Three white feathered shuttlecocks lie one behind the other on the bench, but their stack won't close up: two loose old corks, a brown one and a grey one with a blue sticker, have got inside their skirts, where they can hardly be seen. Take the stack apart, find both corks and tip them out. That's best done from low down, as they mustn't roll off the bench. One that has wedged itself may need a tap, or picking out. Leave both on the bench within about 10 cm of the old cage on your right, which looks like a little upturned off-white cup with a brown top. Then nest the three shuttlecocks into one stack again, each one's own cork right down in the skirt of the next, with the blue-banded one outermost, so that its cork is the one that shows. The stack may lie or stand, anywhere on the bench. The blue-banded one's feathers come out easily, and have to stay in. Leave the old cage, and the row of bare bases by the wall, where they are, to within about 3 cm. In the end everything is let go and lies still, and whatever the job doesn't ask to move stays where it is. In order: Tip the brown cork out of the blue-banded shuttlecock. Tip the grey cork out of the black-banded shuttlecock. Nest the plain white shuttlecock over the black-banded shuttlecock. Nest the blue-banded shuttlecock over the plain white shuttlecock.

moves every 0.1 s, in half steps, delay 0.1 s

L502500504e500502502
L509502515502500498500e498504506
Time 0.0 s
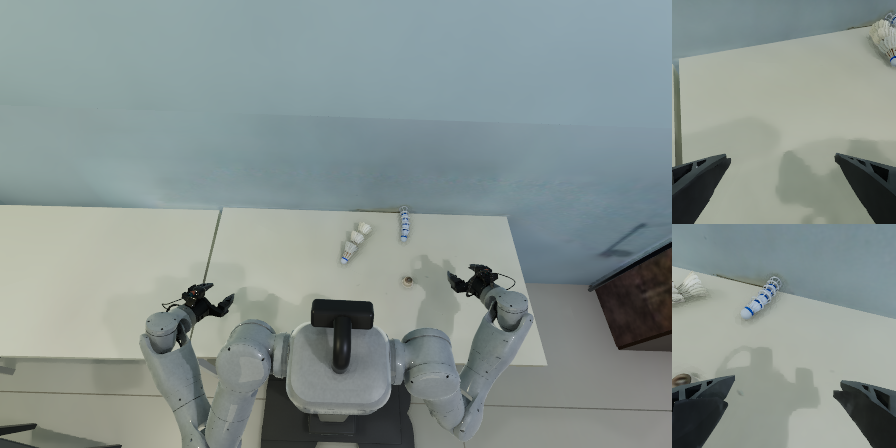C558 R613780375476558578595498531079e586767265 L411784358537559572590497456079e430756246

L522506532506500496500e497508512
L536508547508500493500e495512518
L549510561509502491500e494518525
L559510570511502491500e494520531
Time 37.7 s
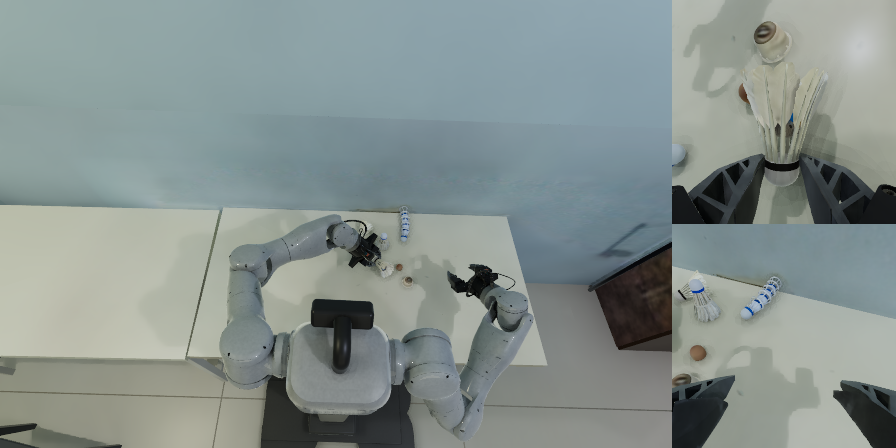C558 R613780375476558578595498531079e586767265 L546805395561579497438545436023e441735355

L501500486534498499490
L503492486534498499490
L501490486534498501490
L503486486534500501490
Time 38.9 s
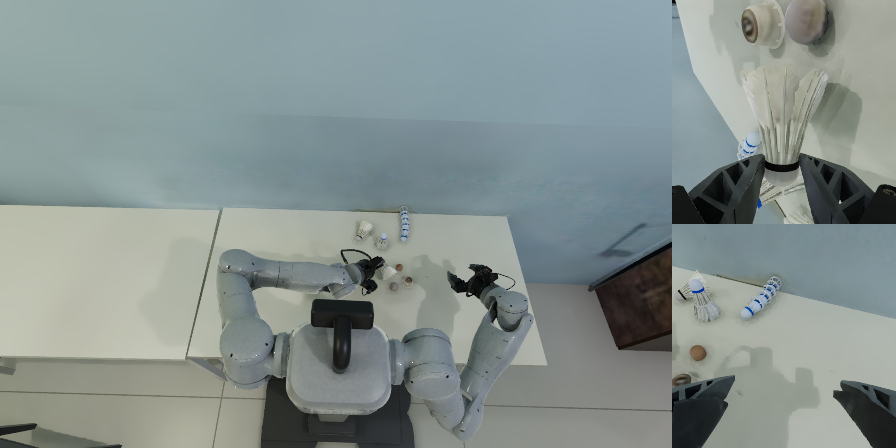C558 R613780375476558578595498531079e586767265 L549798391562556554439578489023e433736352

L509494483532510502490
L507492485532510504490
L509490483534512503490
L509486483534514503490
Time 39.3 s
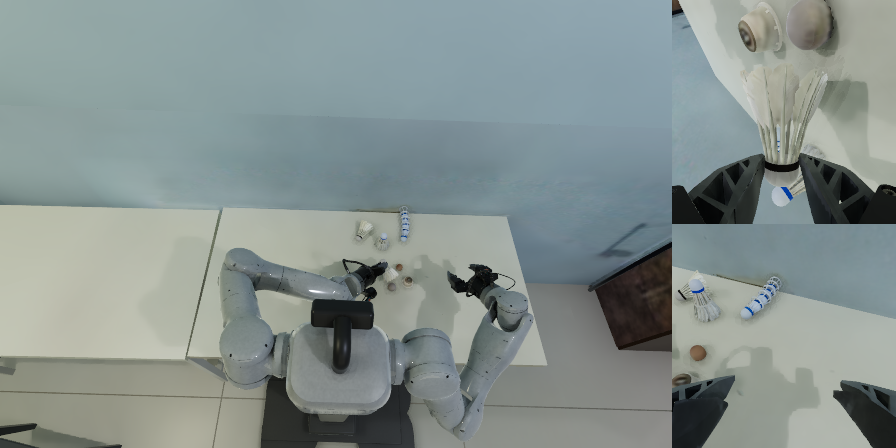C558 R613780375476558578595498531079e586767265 L551795388566542562438578513023e435735353

L509488483533514506490
L503482492518506503490
L498478498e490500497
L500482500e488504495
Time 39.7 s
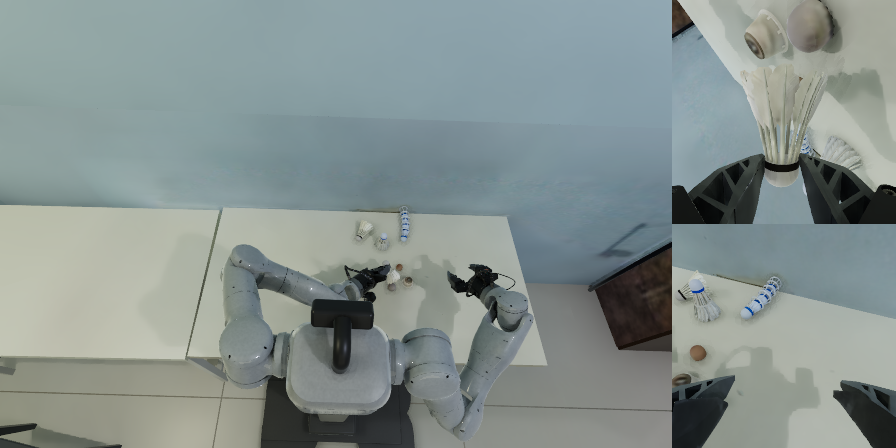C558 R613780375476558578595498531079e586767265 L552791386570532564438572531023e438734355

L498494502
hold
hold
L497498510511512507490
L495496518523524512490
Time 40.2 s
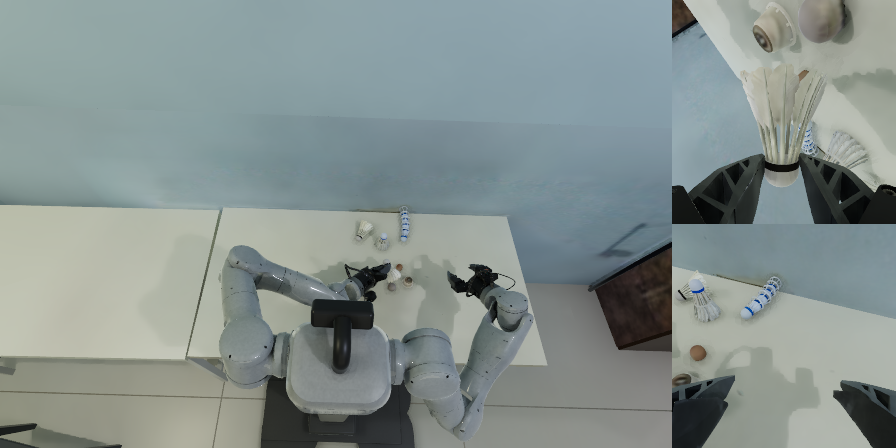C558 R613780375476558578595498531079e586767265 L553789386572532562439571535023e436733355

L490494531527524512490
L492498527525524514490
L494498525527526514490
L492498525527526514490
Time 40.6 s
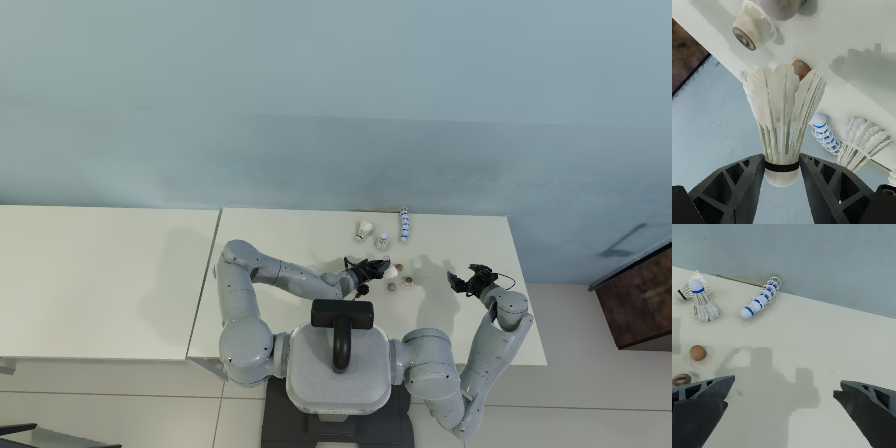C558 R613780375476558578595498531079e586767265 L553788389580528554442558557023e434727356

L490500523527524514490
L494498521527524514490
L493502517527526514490
L495502514527526512490
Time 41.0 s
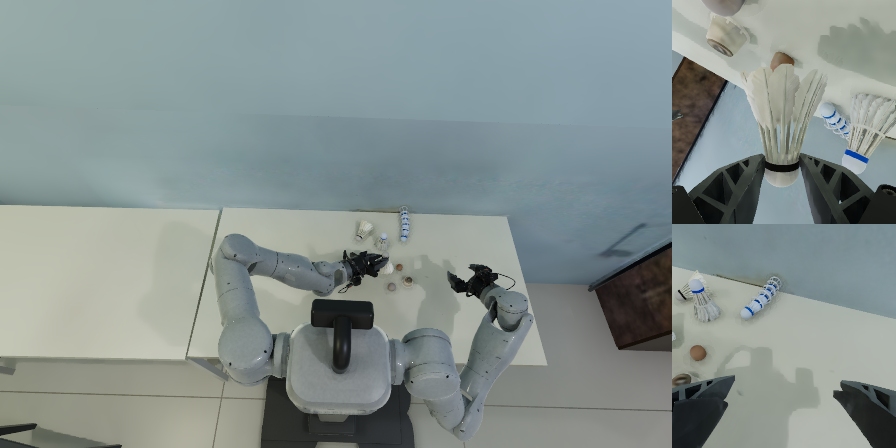C558 R613780375476558578595498531079e586767265 L552788393587526543450540577023e433722357

L495508512525524514490
L497510510525526514490
L499514508527526514490
L497520508527524514490
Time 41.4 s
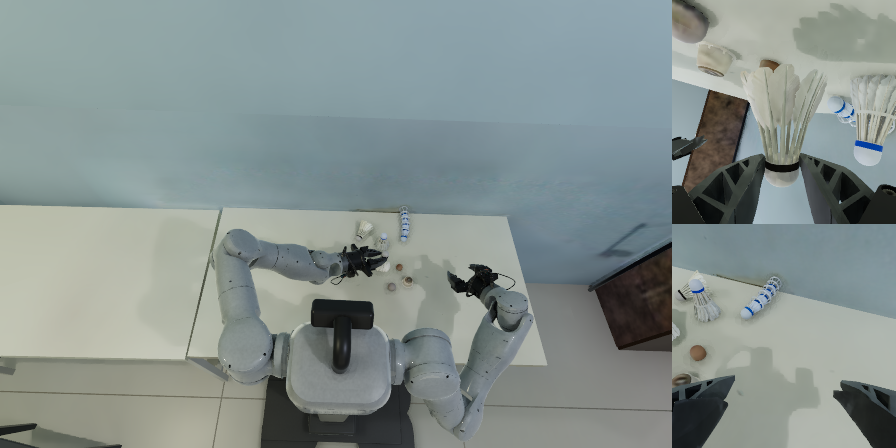C558 R613780375476558578595498531079e586767265 L552789394591528530464520591023e435718359

L498520502527526514490
L498518502527526512490
L498516502515514507490
L498516504
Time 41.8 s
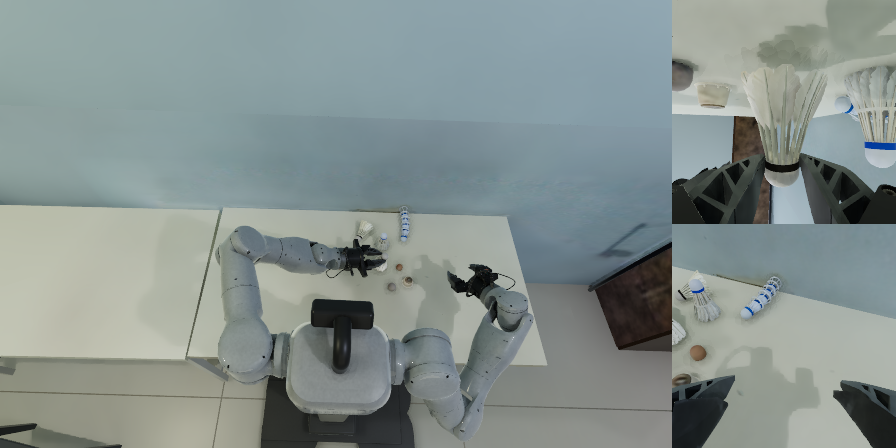C558 R613780375476558578595498531079e586767265 L551793394593531519480500598023e439716360

L500510498500502500528
L500506498500502500528
L500502500500500500519
hold
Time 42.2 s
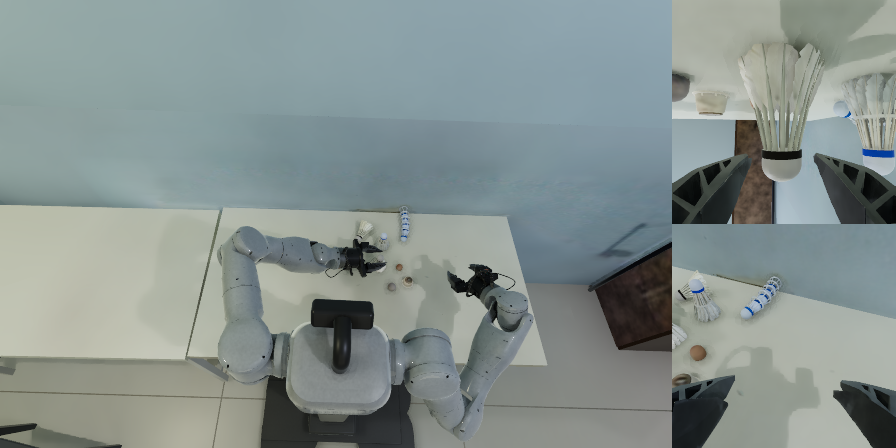C558 R613780375476558578595498531079e586767265 L551794395593532518481499598049e440717360

hold
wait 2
L490494497
L482486495
L474480500
